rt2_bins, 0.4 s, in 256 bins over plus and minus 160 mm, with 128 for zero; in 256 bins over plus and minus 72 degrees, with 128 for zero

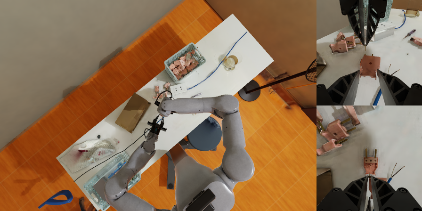R 392 -149 77, 0 1 -100, -95 -32 -1, 4. L 357 -95 49, 41 -78 -47, -88 -47 2, 28. Camera 394 -83 1129, 3 -5 -100, -65 -76 1

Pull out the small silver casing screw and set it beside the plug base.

0 128 128 128 128 128 128 255 82 147 158 110 120 96 186
